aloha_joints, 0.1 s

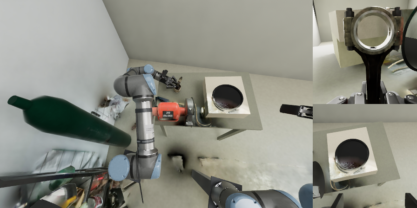R joints -71 -53 -112 -79 81 17, 370 -338 605, 47 0 -88, 0 -100 0, 87. L joints -73 -160 -59 -115 32 158, 700 125 100, -20 -95 -23, -98 20 -2, 21. Camera 114 26 1060, 35 23 -91, 27 -95 -13
[-1.266, -2.792, -1.037, -2.003, 0.555, 2.765, 0.24, -1.242, -0.929, -1.953, -1.370, 1.414, 0.290, 1.00]

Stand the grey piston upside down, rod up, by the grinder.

[-1.261, -2.858, -0.954, -2.153, 0.530, 2.870, 0.00, -1.242, -0.929, -1.953, -1.370, 1.414, 0.290, 1.00]
